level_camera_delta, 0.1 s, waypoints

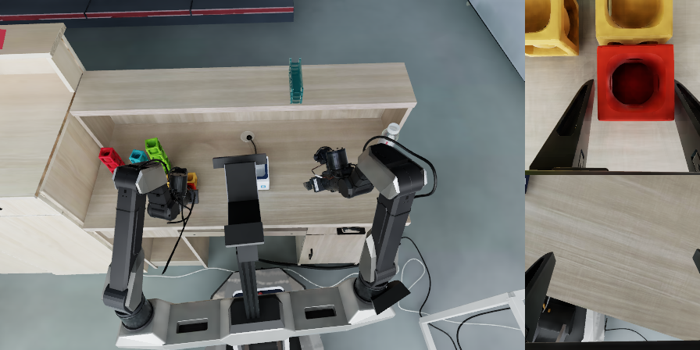R 173 968 536, -23 82 52, 95 6 32, 106. L -306 1084 552, -1 77 63, 100 0 0, 52. Camera 1108, -2 87 50, 100 2 0

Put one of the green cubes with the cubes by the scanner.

L490431507502499500505
